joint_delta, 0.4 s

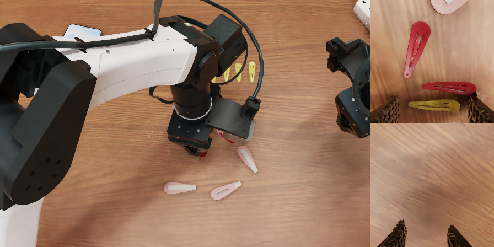R joints 1 91 63 -56 -6 -28, 304 -232 98, 14 9 -99, 51 -86 0, 36. L joints -35 121 82 -50 2 64, 304 14 14, -2 -5 -100, -98 18 1, 58. Camera -6 -24 699, 44 8 -90, 7 -100 -6

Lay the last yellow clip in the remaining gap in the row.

R500500500500500500501 L501502501498501501478
